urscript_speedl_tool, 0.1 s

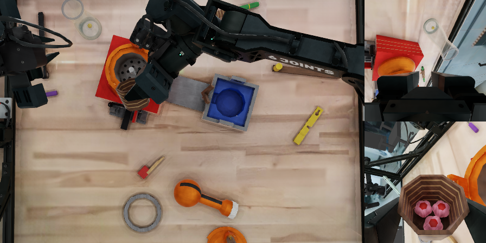R -95 669 89, -74 46 -49, 12 81 57, 57. L -258 663 167, 49 78 39, -20 -33 92, 20. Camera 865, -1 100 4, 100 1 0

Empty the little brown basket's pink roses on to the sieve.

speedl(in_tool([-0.004, -0.003, 0.000, 0.00, 0.00, 0.00]), a=5) # right
rq_move(204) # right
speedl(in_tool([0.000, 0.000, 0.000, 0.00, 0.00, 0.00]), a=5) # left
rq_move(191) # left
